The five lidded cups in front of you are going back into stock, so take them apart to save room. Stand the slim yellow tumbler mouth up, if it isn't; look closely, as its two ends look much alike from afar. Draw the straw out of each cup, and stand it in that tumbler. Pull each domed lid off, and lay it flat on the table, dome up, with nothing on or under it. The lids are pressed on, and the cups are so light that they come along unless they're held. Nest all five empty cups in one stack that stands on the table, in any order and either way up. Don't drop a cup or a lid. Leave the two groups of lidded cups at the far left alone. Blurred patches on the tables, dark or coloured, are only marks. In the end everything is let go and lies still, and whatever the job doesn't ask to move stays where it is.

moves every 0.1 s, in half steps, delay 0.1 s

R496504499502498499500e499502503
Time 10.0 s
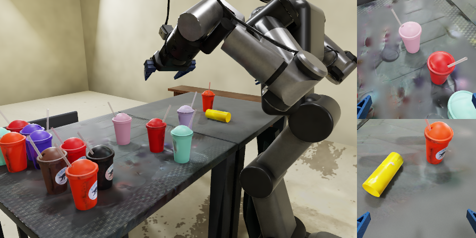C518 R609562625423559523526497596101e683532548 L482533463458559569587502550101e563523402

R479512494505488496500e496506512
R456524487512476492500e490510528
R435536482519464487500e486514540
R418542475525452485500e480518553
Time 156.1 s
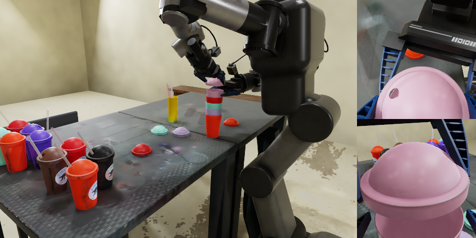C518 R537560547416514448447500585100e660531594 L540550548547565560579498439085e496473449

R534422520 L477446474
R531434517 L479452480
R523450513 L484464482
R513474506 L491480491
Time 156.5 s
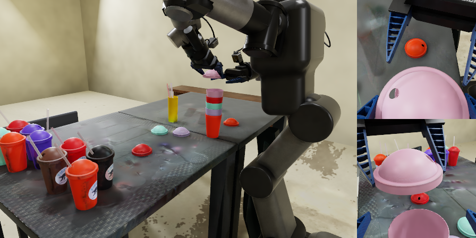C518 R542547551416514448447500585100e665520598 L536541543547565560579498439085e499470441

R506492500 L496492499
hold
hold
hold
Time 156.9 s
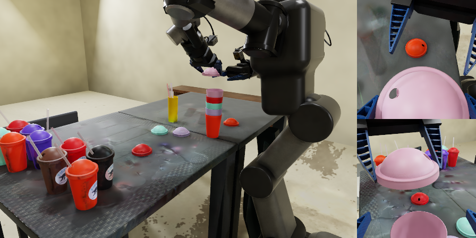C518 R543545552416514448447500585100e667518598 L536539542547565560579499439085e499470440

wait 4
L485508507498494501490e497502503
L447530524497478499490e493512511
L396562543497460497490e485528518
L351598545494444496490e479546526
L319628533493432498490e477562527
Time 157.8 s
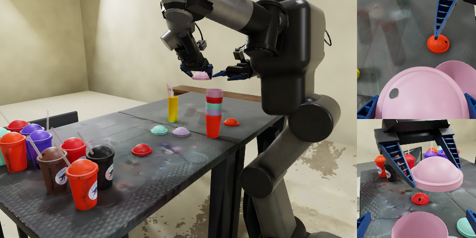C518 R543544551416514448447500585100e667518598 L520547549534565568590497457085e498474442

L306652507493428498490e481574525
L313668478496432499490e484584522
L333672448496436501490e493590517
L362668428499444503490e499592511
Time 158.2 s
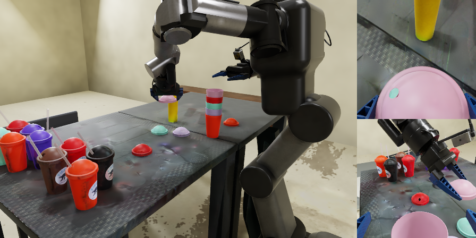C518 R543544551416514448447500585100e667518598 L481576551498566575600496507085e494488447

L400648420499458504490e506588504
L436626420499470504490e511576501
L462594437501478502490e512558498
L484558459501488502490e508536499
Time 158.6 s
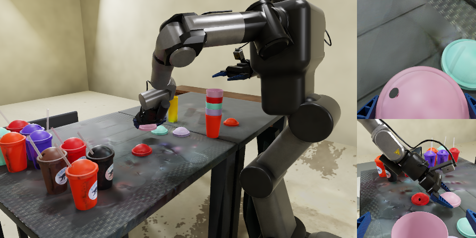C518 R543544551416514448447500585100e667518598 L460603537474565571594498535085e495503449

L496524482e504514499
L501506496
hold
hold
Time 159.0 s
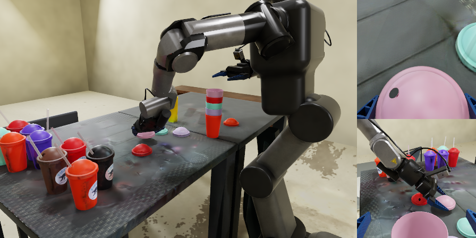C518 R543544551416514448447500585100e667518598 L459608533471565570592499539085e496508449

hold
L502514499
L502526499
L502532499
L500530500
L500516500500502500517
